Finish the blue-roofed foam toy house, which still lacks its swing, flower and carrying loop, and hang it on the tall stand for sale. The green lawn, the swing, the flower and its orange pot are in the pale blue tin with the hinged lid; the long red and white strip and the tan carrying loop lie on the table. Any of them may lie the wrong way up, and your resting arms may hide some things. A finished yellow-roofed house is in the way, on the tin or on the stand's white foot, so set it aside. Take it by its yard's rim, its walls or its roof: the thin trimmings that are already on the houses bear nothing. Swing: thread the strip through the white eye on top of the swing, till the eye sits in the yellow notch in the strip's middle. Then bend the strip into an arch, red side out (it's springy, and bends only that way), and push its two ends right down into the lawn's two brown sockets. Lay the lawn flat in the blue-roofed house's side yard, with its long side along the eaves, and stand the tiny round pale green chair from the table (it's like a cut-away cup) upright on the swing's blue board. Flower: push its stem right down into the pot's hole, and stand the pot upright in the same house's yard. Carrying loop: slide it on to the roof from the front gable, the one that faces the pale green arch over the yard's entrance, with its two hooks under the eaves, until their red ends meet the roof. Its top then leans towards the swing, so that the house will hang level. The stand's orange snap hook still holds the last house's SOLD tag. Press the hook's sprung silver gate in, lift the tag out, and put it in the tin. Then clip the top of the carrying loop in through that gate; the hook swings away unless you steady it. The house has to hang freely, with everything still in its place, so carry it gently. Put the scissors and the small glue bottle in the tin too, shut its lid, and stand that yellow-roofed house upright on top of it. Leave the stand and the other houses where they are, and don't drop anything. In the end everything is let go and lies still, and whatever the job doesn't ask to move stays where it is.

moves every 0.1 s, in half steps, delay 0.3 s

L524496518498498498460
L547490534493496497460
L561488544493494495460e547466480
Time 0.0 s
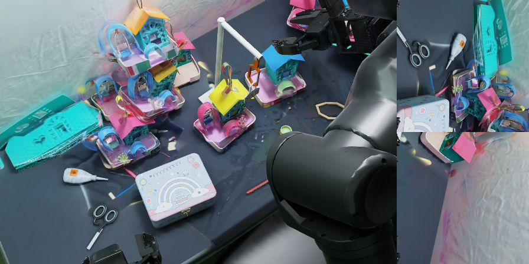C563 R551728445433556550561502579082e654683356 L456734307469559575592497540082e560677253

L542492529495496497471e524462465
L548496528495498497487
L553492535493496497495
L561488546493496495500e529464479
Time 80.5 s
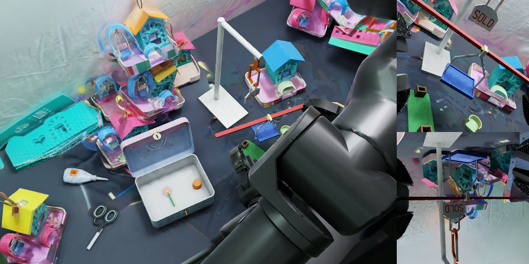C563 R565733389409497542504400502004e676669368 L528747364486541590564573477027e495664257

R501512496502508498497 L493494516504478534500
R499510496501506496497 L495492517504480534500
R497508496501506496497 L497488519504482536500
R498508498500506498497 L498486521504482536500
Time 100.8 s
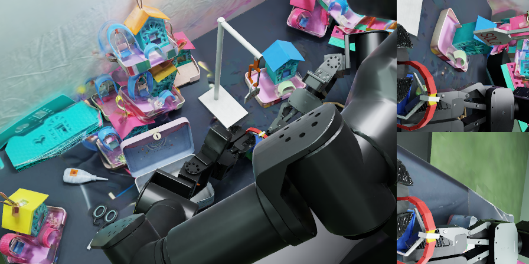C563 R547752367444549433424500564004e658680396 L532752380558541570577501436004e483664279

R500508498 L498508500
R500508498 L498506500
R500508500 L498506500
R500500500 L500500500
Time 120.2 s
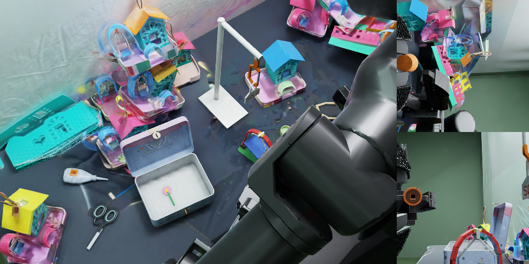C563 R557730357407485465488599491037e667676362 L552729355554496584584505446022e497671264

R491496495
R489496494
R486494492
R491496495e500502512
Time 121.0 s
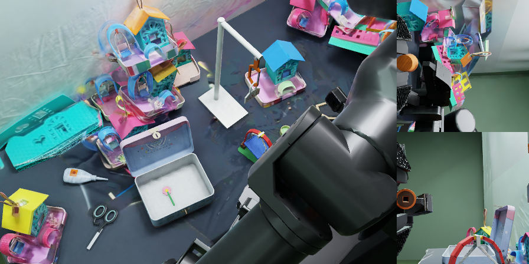C563 R552728355408485465487599491037e666677363 L552729355554496584584505446022e497671264

R502500500500500500484
R500500500500500500484
R500500498498500500486
R502500498498500500492
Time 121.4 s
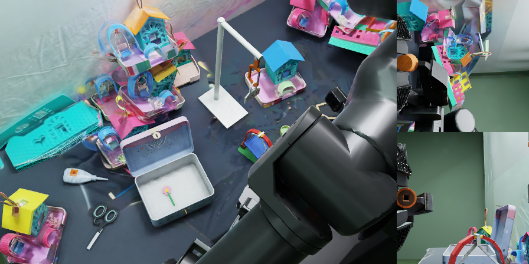C563 R552729355408485464487599491026e666677364 L552729355554496584584505446022e497671264

R502500498500500500492
R502500498500500500492
hold
hold
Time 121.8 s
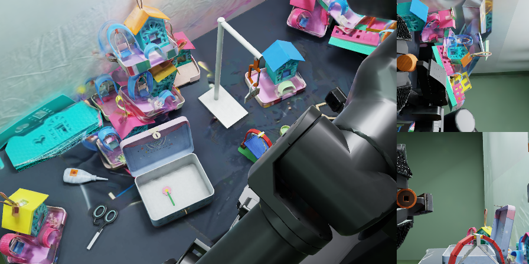C563 R552729355408484465487599491023e666677364 L552729355554497584584505446022e497671264

hold
L502500498500502500514
L502500498500500500513
L502500500500500500510
L502502498
hold
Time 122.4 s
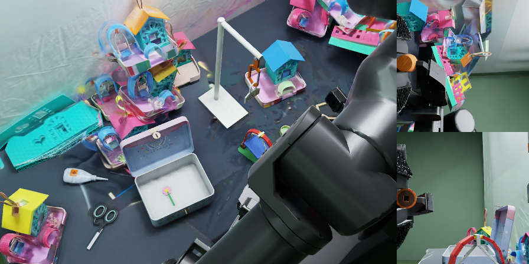C563 R552729355408484465487599491023e666677364 L552729355554496584584505446026e497671264

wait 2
L492504487
L486502478
L486504476
L493504483
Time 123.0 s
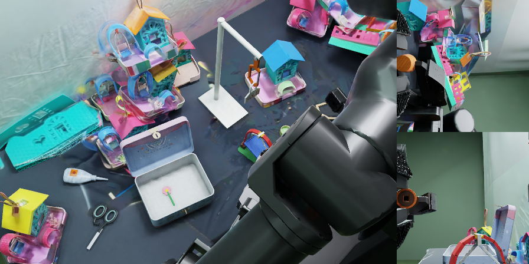C563 R553729355408484465487599491023e666677364 L552729355554496584584505446033e497671264

L494504487
L493504485
L495504485
L499504484
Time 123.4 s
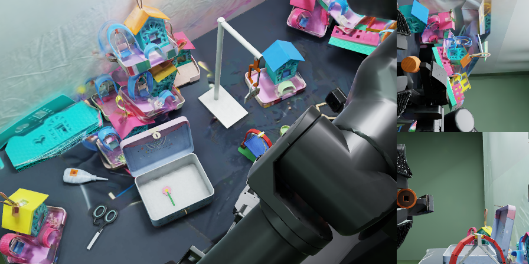C563 R553729355408484465487599491023e666677364 L550729352554496584584506447033e497670263

L500502486
L497504484
L497504484
L502504487
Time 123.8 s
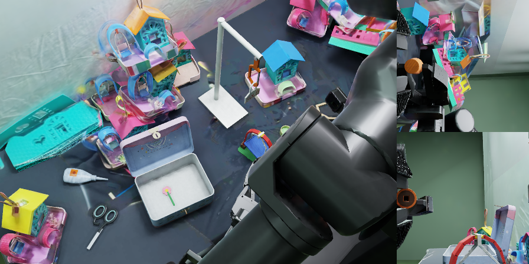C563 R553729355408484465487599491023e666677364 L548729350553496585585506447033e497670263

L505502491
L505502493
L505502495
L507502495
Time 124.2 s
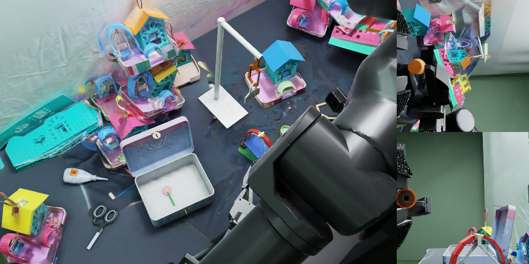C563 R553729355408484465487599491023e666677364 L547729348553496585585506447033e497670262

L507502495
L505502495
L505502495
L505502495
L505502495
L505500495
L504500497
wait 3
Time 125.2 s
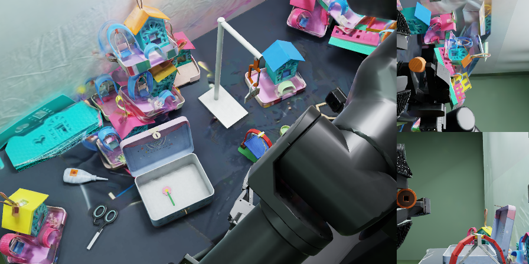C563 R553729355408484465487599491023e666677364 L548729348554496584584505446033e496669262

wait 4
R498500500513496502490 L469504499487496504500
R498500500525492506490 L440506496473492509500
R497496505521494506490 L444500496479492508500
R495496505521494506490 L449498497479492506500
R494498501530492507490 L439504499473490507500
R495496505523494506490 L445500498481492507500
R494496503521494506490 L449500499481492507500
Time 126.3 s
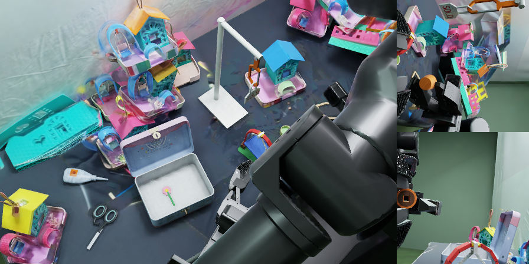C563 R553729354410487459484599504023e667677366 L538731347550511586586501450033e490659257

R496500503530492507490 L439508499471490507500
R494496503521496506490 L451502498479492506500
R494496503521496506490 L452502502481492507500
R496500501530492507490 L439514501471490509500
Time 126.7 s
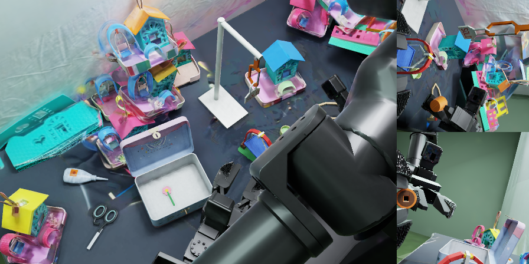C563 R552729354413493451479595523023e668676369 L525733346542532585590496457033e486646251

R496498503521494506490 L449506501481492507500
R494496503521494506490 L452506504481492507500
R496500503530492509490 L441520498471488509500
R495496505521496506490 L454506504481492507500
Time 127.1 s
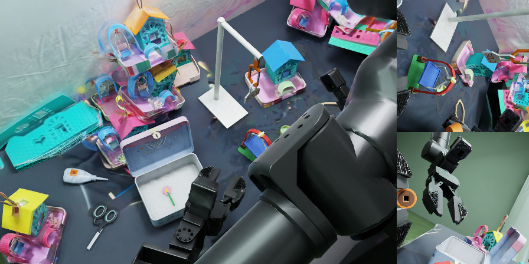C563 R552729354415497447474590535023e669676370 L516735346536546581592495462033e485637248

R494496503519496507490 L456506504481492507500
R496498501530492507490 L443518500471490509500
R496498503534490508490 L423520503468486512500
R494494503534490510490 L424518505468486512500
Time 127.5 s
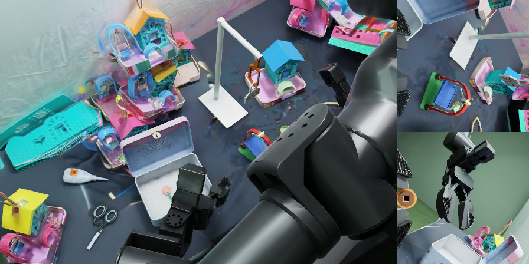C563 R551729354418503443468581549023e670675373 L507739345528562573595493470033e484631247

R494496503521494506490 L450508507481492509500
R494496503521494506490 L455508512482492511500
R496500503528494507490 L452522502473488511500
R494494503519496507490 L459510511481492509500
